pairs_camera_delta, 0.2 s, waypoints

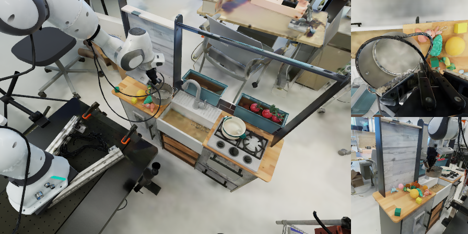R -124 -170 981, 9 51 85, -81 -46 36, 6. Camera 926, 0 -53 -85

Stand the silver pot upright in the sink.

position x=+33 y=+17 z=-8 rotation rx=-2.4 ry=-0.3 rz=+1.3 grip=-6
